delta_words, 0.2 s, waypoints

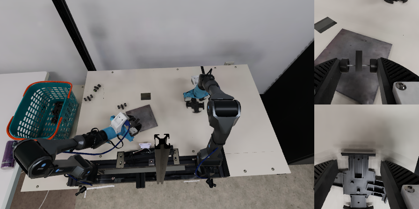R 217 899 553, -4 98 17, 99 1 14, 65. L -120 852 386, 62 53 58, 69 0 -73, 50. Camera 1061, -1 86 50, 100 1 0

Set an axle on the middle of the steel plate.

R left 2 up 5 away 12 tipaway 2 open 1 L left 2 down 2 near 2 tipaway 0 close 11
